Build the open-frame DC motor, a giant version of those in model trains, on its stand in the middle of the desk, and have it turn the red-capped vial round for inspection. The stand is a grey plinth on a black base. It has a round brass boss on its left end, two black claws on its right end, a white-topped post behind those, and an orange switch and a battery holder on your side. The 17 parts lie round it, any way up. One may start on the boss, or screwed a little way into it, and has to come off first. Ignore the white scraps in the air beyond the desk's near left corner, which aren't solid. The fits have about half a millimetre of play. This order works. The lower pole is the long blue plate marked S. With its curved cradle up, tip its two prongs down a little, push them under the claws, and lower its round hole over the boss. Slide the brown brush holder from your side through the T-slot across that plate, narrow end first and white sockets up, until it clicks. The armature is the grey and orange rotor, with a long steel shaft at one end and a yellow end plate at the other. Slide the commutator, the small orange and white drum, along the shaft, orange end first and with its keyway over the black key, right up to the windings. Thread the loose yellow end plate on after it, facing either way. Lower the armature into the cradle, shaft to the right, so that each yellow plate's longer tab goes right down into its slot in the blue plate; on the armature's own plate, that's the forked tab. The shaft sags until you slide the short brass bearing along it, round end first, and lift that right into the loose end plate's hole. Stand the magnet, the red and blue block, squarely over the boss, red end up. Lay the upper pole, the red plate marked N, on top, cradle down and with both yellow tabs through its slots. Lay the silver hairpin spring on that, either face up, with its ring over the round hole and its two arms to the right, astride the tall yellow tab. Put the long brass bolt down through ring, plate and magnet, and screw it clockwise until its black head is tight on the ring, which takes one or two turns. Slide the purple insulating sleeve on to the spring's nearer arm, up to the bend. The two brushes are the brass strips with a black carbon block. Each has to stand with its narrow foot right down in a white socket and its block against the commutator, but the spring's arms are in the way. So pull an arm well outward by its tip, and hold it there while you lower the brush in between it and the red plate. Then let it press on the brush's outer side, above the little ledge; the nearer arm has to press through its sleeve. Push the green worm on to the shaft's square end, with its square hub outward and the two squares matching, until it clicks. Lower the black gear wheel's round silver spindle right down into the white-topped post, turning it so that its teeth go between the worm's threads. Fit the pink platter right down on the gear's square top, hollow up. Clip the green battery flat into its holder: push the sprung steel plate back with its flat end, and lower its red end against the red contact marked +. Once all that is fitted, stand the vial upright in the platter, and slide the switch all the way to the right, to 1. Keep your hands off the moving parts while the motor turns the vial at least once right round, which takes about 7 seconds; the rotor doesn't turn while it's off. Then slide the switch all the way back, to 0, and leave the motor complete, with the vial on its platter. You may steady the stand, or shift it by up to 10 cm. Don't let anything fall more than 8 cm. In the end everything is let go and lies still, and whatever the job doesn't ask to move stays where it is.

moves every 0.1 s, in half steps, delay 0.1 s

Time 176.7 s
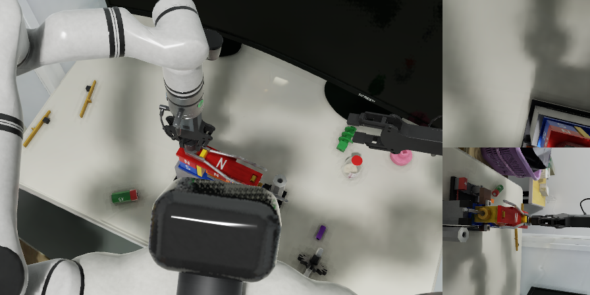C564 R555676339416538539463408511052e613627257 L486701343499600500590500456024e437605331

L502500502500602498490
L502500500500602498490
L502500500500602498490e495524503
L504502499500602500490e495526503
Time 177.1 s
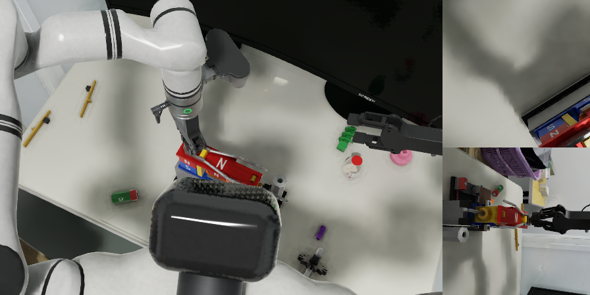C564 R555676339416538539463408511052e613627257 L485700344500600500532500405024e436607331

L504504499500602500490
L504502499500604498490
L504500499500602498490
L504500499500602498490
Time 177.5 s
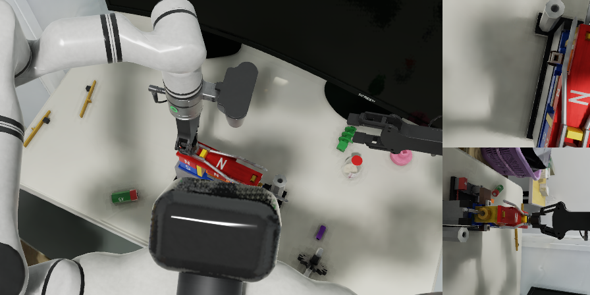C564 R555676339416538539463408511052e613627257 L485701344499600500455500411024e435611332

L504500499500604498490
L504502497500602498490e496520501
L504502497500602500490e496522501
L504504497500602500490
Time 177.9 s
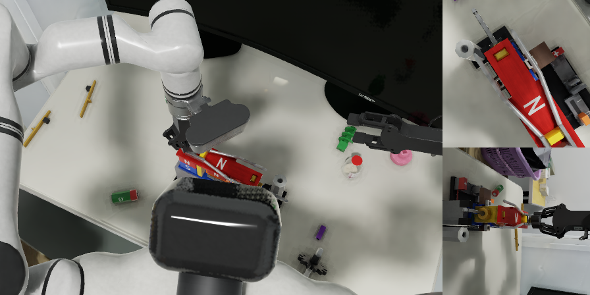C564 R555676339416538539463408511052e613627257 L486701344500600500405500470024e434613332

L502502498498602498490
L502500498498602498490
L502500498500602500490
L502500498500602500490
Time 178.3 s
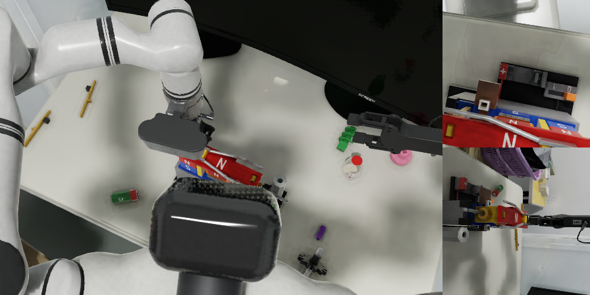C564 R555676339416538539463408511052e613627257 L486701344500600500411500546024e434615332

L502502498498602500490e500516500
L502502498498602500490e500518500
L502502498500602498490
L500502498500602498490
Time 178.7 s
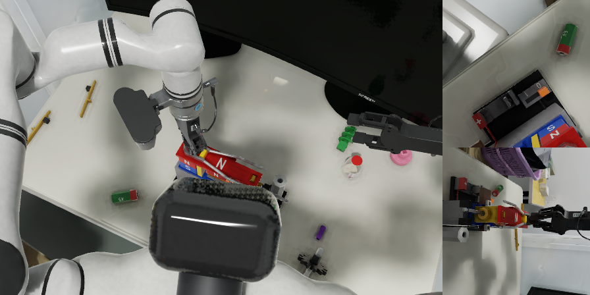C564 R555676339416538539463408511052e613627257 L486702344500600500471500596024e434616332

L500500500500602500490
L502500500500602500490
L500500500500602500490
L500500500500602500490
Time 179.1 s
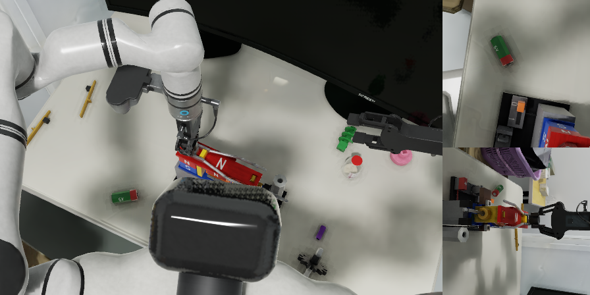C564 R555676339416538539463408511052e613627257 L486702343500600500548500588024e434617332

L500500500500602500490e504514499
L500500500500602500490e506516499
L502502500500602500490
L502502500500602500490
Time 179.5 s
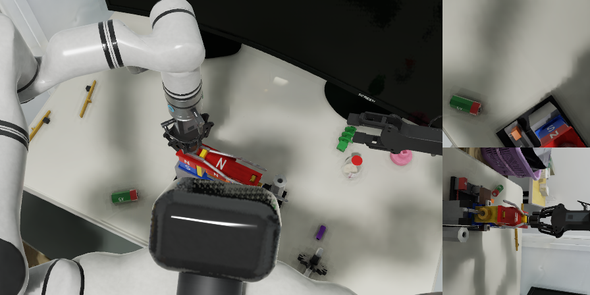C564 R555676339416538539463408511052e613627257 L486702343500600500596500528024e435618332

L502502500500604500490
L502500502500604500490
L502500502500602500490
L502500502500602500490
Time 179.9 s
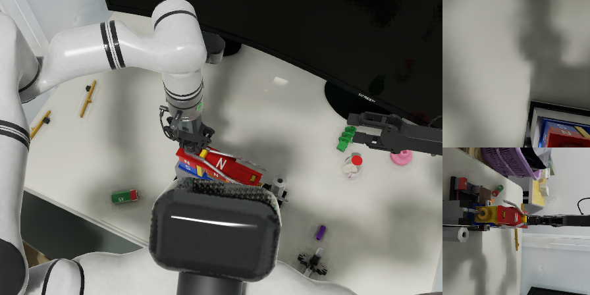C564 R555676339416538539463408511052e613627257 L485702343500600500587500451024e435618332

L502500502500602498490
L504500499500602498490e498510500
L504500499500602498490e500512500
L504502499500558500490
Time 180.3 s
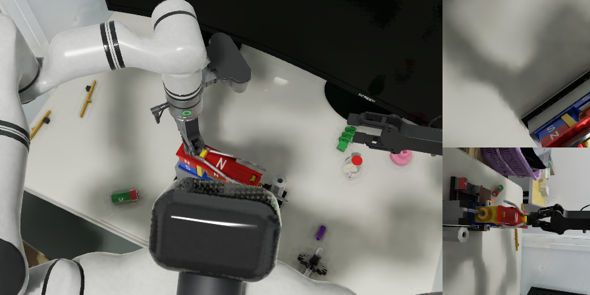C564 R555676339416538539463408511052e613627257 L485702344500600500526500403024e435619332

L504500499500512500490
hold
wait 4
L504500499500534498490
L502502500500568498490
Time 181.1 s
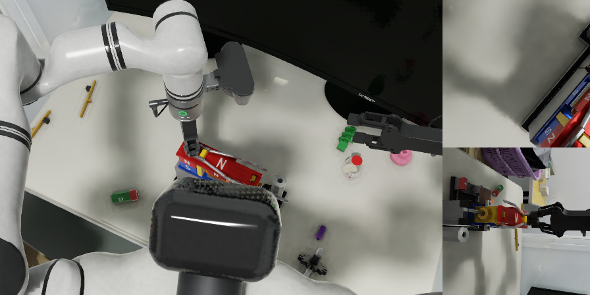C564 R555676339416538539463408511052e613627257 L485702344499600500510500401024e435619332

L502502500500576498490
L504502499500576498490
L504500499500544498490
L504500497500510498490
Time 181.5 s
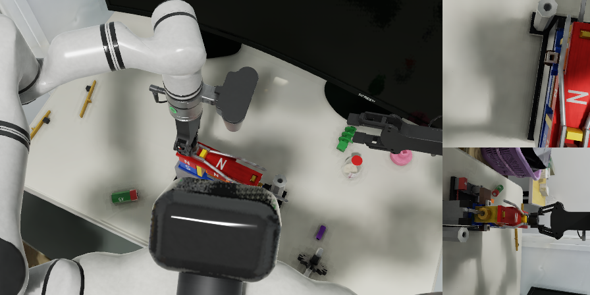C564 R555676339416538539463408511052e613627257 L485702344499600500463500407024e435619332

L504500497
L504500497
L504500499
L504500499
L504500497
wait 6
L504502499500534500490
L504502499500568500490
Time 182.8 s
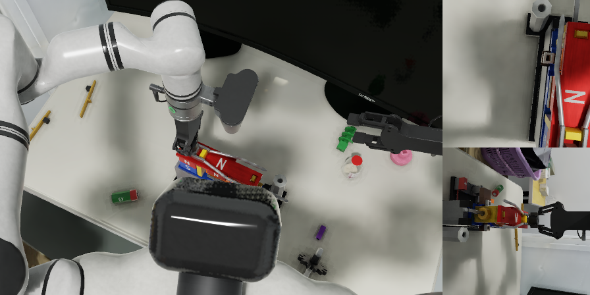C564 R555676339416538539463408511052e613627257 L485702344500600500454500411025e435619332

L502502498500578500490
L500502498500578500490
L498500500500544500490
L496500503500510500490
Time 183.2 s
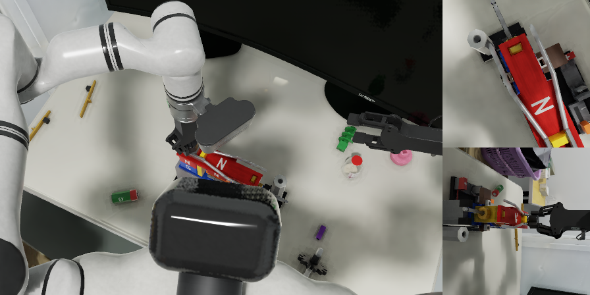C564 R555676339416538539463408511052e613627257 L486702343500600500417500444026e434619332

L496500503
L496500503
L496500503
L496500503
L496500503
L496500503
L496500503
L496500503
L496500503
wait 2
L496500503500500502514
L498500502500500502510
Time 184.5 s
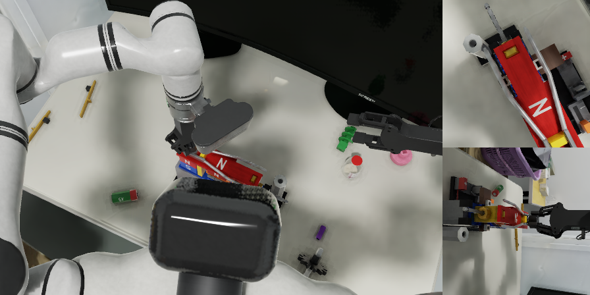C564 R555676339416538539463408511052e613627257 L486702343501600499417500444026e434619332

L498500502500500502508
L501500494
L501500496
hold
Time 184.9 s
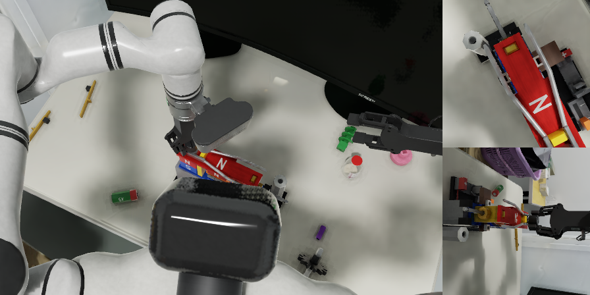C564 R555676339416538539463408511052e613627257 L486702344500600500417500444035e435618332

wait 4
R500504498497500496500 L500486500
R502506498494502491500 L500470500
R502524491487502476494 L491446496501496496500
R503538485481502467494 L479432488500492492500
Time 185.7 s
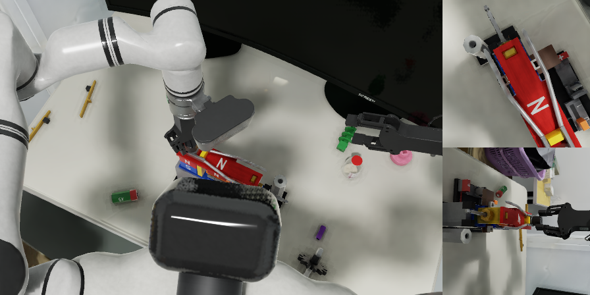C564 R554678337419546537457411516050e614622257 L486697342501600499417500444035e431616331

R504552479477502460491 L463458479498484480500
R505564474477504456494 L452490473498476470500
R506570472478502453491 L443510471493470469500
R506570472480502455493e490452539 L447514472491470467500
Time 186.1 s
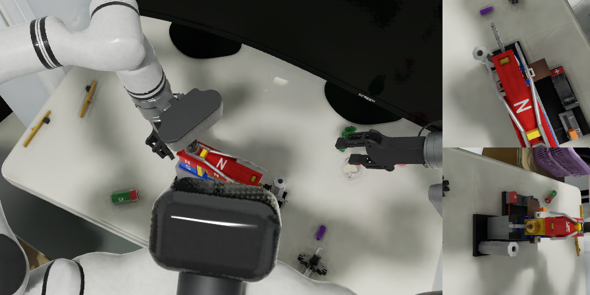C564 R554692331438574527434432534040e614610261 L479692336520598498427513433035e412617325

R503570475480502455491e486462550 L449516472492472469500
R500574471481500457493 L449518470490474469500
R499568476485498458491 L451518469488474470500e406544393
R496566478486498462494 L451520469486474472500e423544387
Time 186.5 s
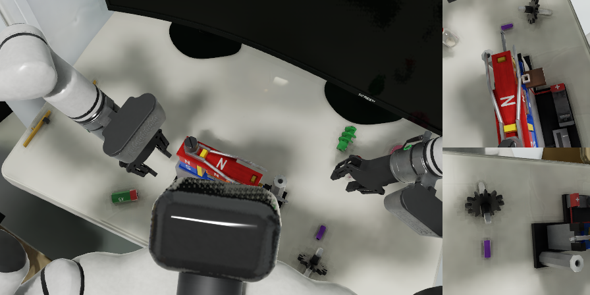C564 R555708323465592515420462547029e609604274 L470695330543590497444523420035e390624307

R492570479486496462495 L452522465484476471500
R490578473484498461500 L454522465481474469500
R486580472485496466500e448576586 L452522467479474468500
R487580476486496472500e452598563 L458520466477476466500
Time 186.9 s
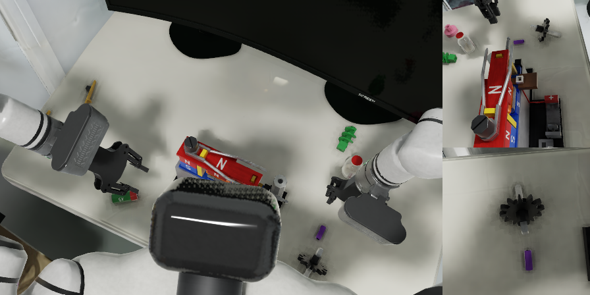C564 R555723319491600504415490551025e600609290 L461699324562578495462524411035e380632285

R491566477490498484500 L460518463475476466500
R489546484497496495500 L462514465475478466500
R497522495 L464514467472478465500
R497508496e510528488 L467512470472480463500e523554473
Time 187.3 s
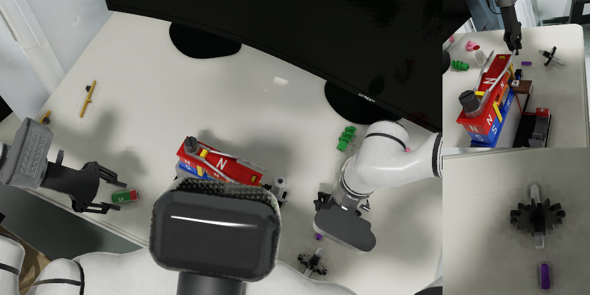C564 R554733316499600500414499551025e596620296 L452702317580560493481514403035e380640273

Re511526485 L477508476472484465500e525552495
R501504494 L488502482475488466500
L496498491485492477500
L501498496491496488500
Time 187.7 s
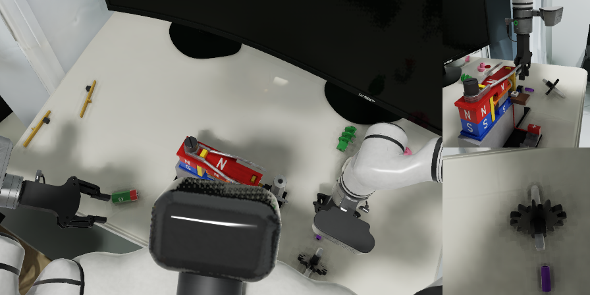C564 R554733316499600500414499551025e596623295 L448704313591540493492500400035e383647272

L502498500497498495500
hold
hold
hold
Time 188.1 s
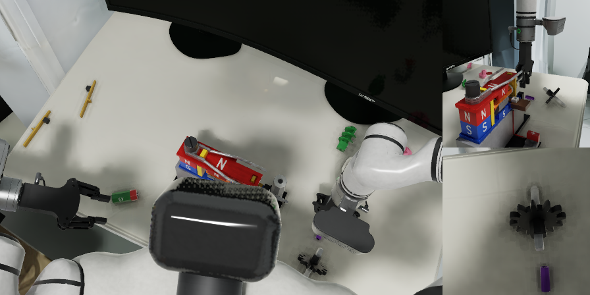C564 R554733316499600500414499551025e596624295 L448703313592538493493499400035e384649273

R494516489
R490528480
R487528476500498502500
R491524486e503536485
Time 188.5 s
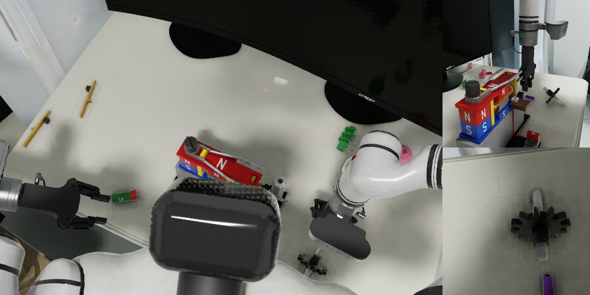C564 R552737313499600501414498550025e596627294 L448703313592538493493499400035e384649273

R494524491e503538483
R496522493
R497514495
R498512498
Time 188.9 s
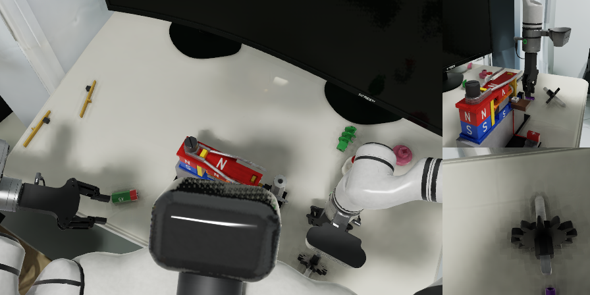C564 R552741312498600501413498550025e596632293 L448703313592538493493499400035e384649273

R500512498
R500512500e500522490
R500514500e501524487
R500514498
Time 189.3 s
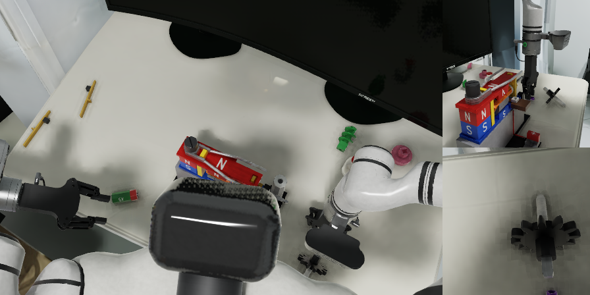C564 R552743312498600501413498550025e596635292 L448703313592538493493499400035e384649273

R500508498
hold
hold
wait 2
R500502500500500500475
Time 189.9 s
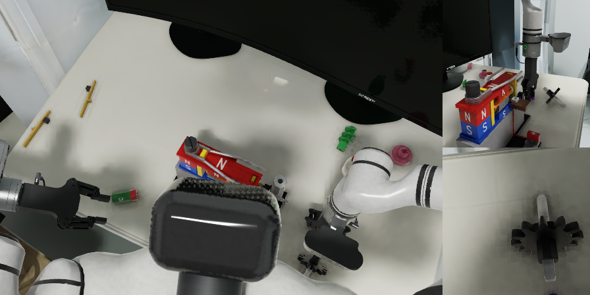C564 R551744312498600501413498550025e596636291 L448703313592538493493499400035e384649273

R500502500500500500475
R500500500500500500486
R500500500500500500490
R500500500500500500490
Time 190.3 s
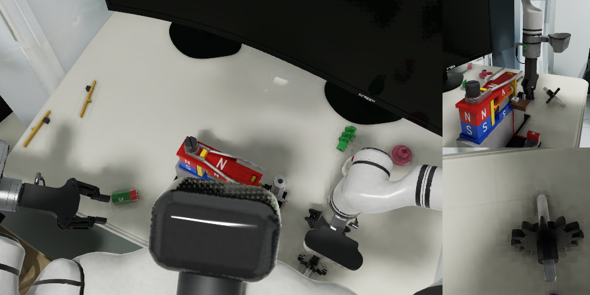C564 R551744312498600501413498550010e596636291 L448703313592538493493499400035e384649273

R500500500500500500490
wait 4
R500486500
R500472500
R491442504500514500490
R481420506500526500490
R468420511500548498490
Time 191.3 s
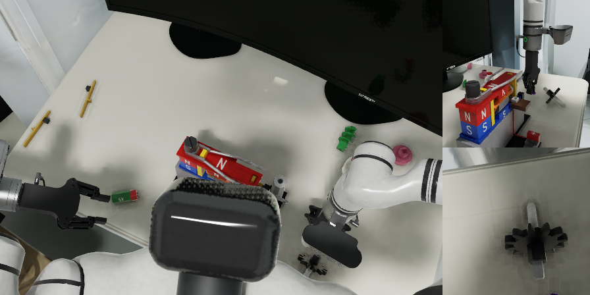C564 R548734311497600501419497558010e596632293 L448703313592538493493499400035e384649273

R463430510498570498490
R453438508498574500490e472506524
R454442505498574498490e467512527
R451446502498574498490
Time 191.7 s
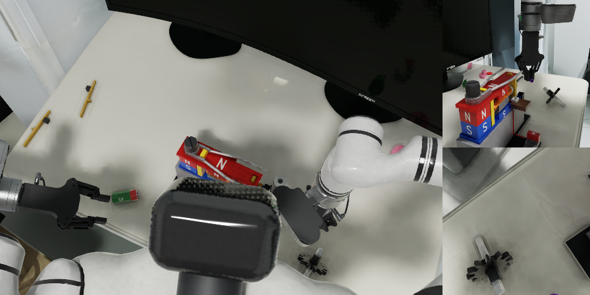C564 R541720314499600501463499593010e591630298 L448703313592538493493499400035e384649273

R449446502498572500490
R448446505500572500490
R449448509500574498490
R445456511498568498490
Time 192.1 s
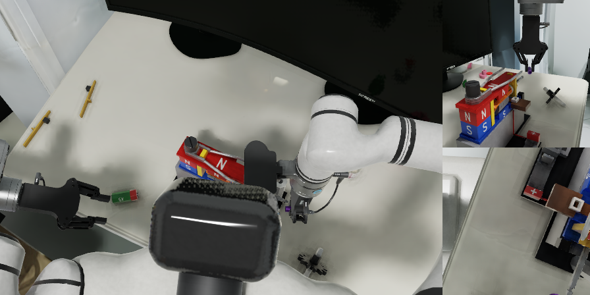C564 R530710315500600500520500598010e582630305 L448703313592538493493499400035e384649273

R441462512500562498490e437502531
R451480510500536500490e447508521
R463498508500508500490
R483502506
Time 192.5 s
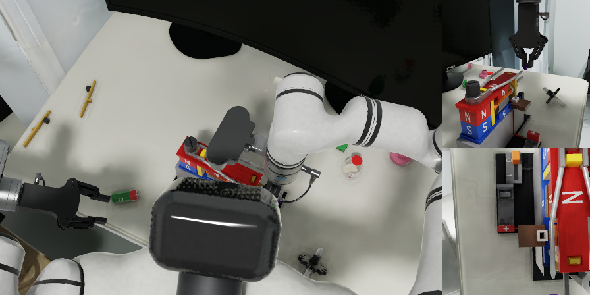C564 R521705318500600500547500588010e573629309 L448703313592538493493499400035e384649273

R492500502
hold
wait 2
R495500503
R491500508500502498490
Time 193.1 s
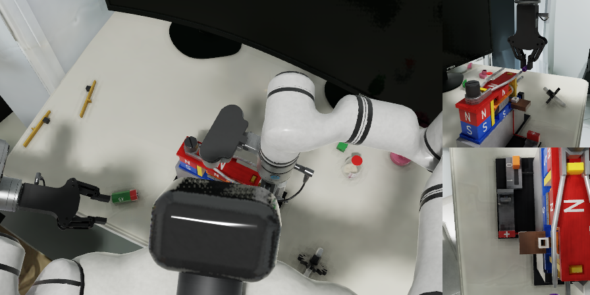C564 R520705318500600500547500588010e570629310 L448703313592538493493499400035e384649273

R493500506
R493500504
R493500504
R491500504
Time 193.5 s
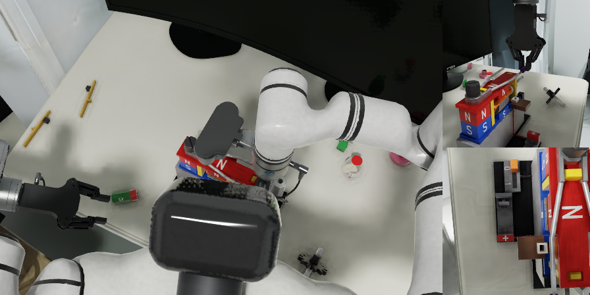C564 R518705319501600500548500588010e568629311 L448703313592538493493499400035e384649273

R491500504
R491500504
R489500504
R493500504
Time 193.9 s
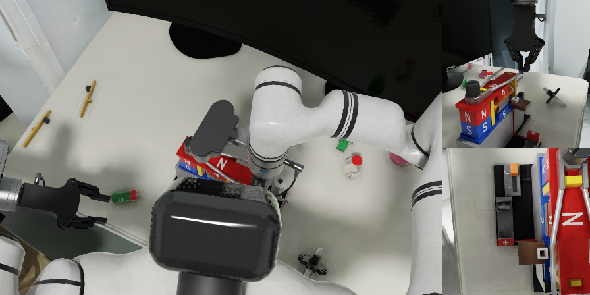C564 R516705320501600500548500588010e567629312 L448703313592538493493499400035e384649273

hold
hold
hold
R489500506
R478500513
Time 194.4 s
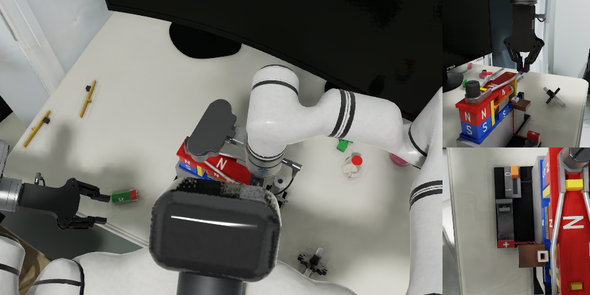C564 R516705321501600500548500588011e565629312 L448703313592538493493499400035e384649273

R472500514
R472500514
R483498508
R485498507
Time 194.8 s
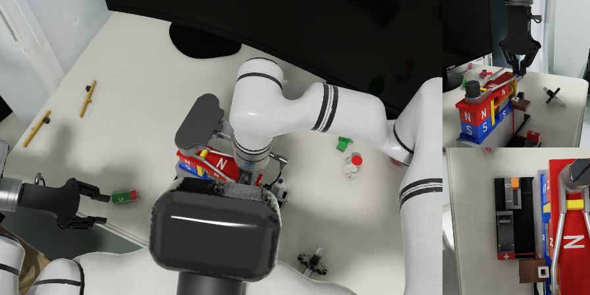C564 R511705323501600500548500588011e561628313 L448703313592538493493499400035e384649273

R484500510
R481500508
R487498507
R489498504
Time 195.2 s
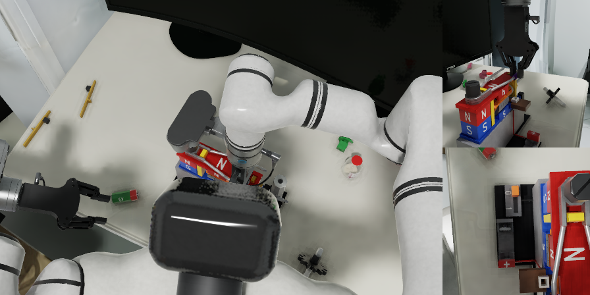C564 R508705324501600500548500588010e558628313 L448703313592538493493499400035e384649273

R489500504
R491500504
R491500504
R489500506
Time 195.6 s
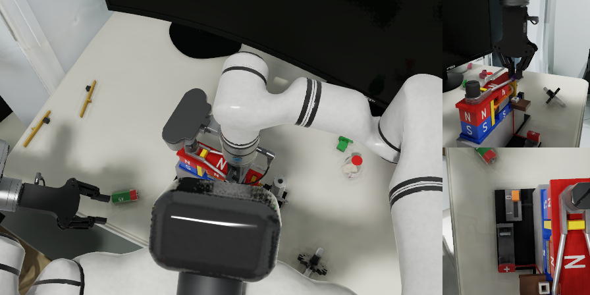C564 R507705325501600500548500588011e556627314 L448703313592538493493499400035e384649273

R491498504
R496498501
hold
hold
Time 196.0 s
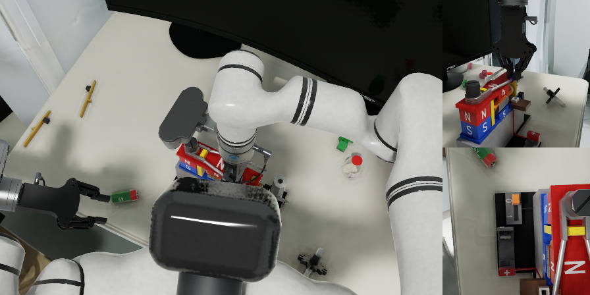C564 R506705326501600500548500588011e555627314 L448703313592538493493499400035e384649273

hold
R500500500498500500514
R500500500498500500506
hold
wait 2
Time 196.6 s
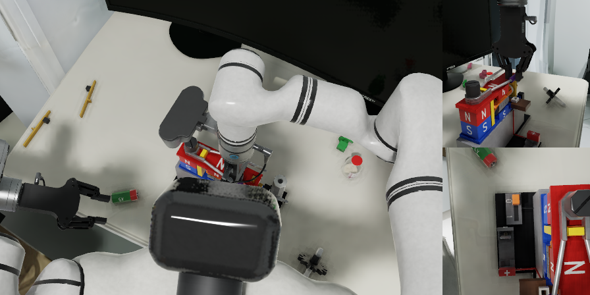C564 R506705326501600499548500588017e555627314 L448703313592538493493499400035e384648272

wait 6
R500486500 L498502500497496505500
R498470500 L495504503494494509500
R502452502505514503500 L472514520486482523500
R508442500506528507500 L454522536483474534500
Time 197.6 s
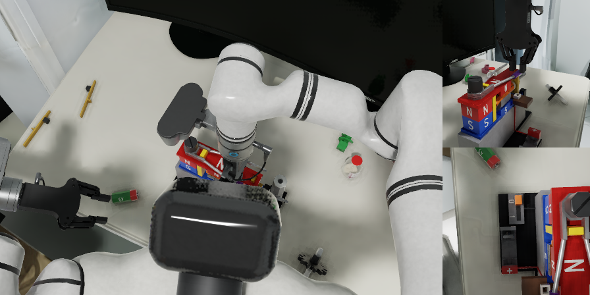C564 R505700325500600500551500586017e557626314 L447704315589545497500493400035e383646270

R514462499507548515500 L431530551482466541491
R516488499508566521500 L418536560482462542491
R518502498505572523500 L406538569484460542490
R516502501501572526500 L403538573484460540494e492478512
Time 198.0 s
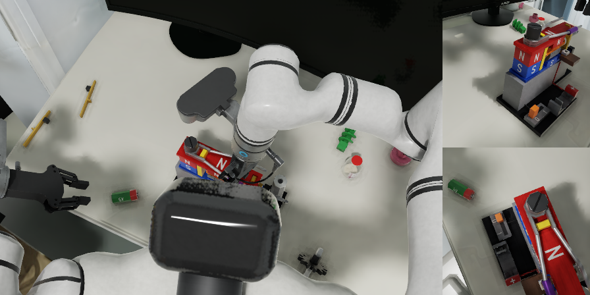C564 R507695324487599507582507556017e567628311 L432711327572568511531483406025e379638269

R516504501500572529500e565560460 L399540576485458538493e495488517
R516506499498572531500e561568451 L404540579491458537495
R517512492492570532500 L400542578493456534492
R515510493490568533500 L403540582495456534494
